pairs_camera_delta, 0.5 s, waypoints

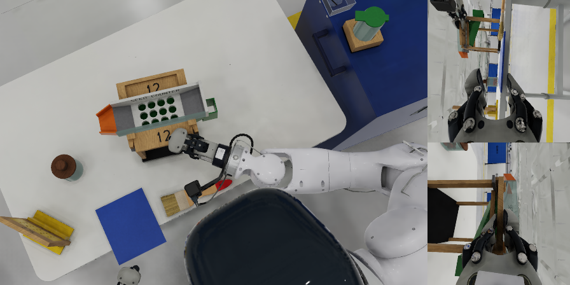R -99 -7 1099, -94 -32 8, -1 -21 -98, 12. L -220 351 1238, 31 -94 16, 8 20 98, 44. Camera 1299, 0 -20 -98

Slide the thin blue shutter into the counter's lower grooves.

R: position x=+0 y=-2 z=+0 rotation rx=-0.1 ry=+0.0 rz=+0.3 grip=-12 | L: position x=-2 y=-4 z=+14 rotation rx=-0.2 ry=-3.4 rz=+4.5 grip=+1
